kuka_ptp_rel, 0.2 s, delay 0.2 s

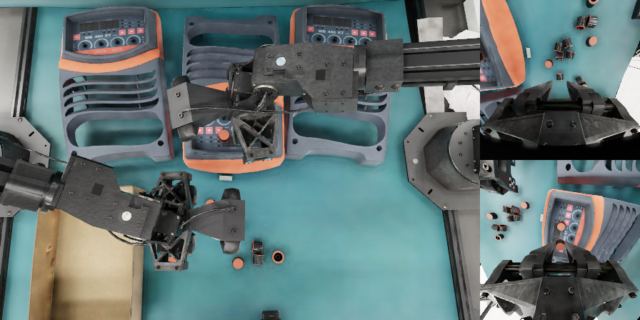R joints -7 14 3 2 66 -16, 44 -29 124, -1 11 -99, 99 16 0, 21. L joints -18 12 17 2 55 -17, -116 79 70, 0 -11 -99, -100 3 0, 30. Camera -128 -12 675, 20 -2 -98, -2 -100 1

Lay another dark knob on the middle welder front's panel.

R: PTP_REL {A1 0.05, A2 0.31, A3 0.79, A4 0.01, A5 -1.04, A6 0.01}
R: GRIP(6.8)
L: PTP_REL {A1 -0.02, A2 0.82, A3 0.67, A4 0.05, A5 -1.50, A6 -0.09}
L: GRIP(31.3)
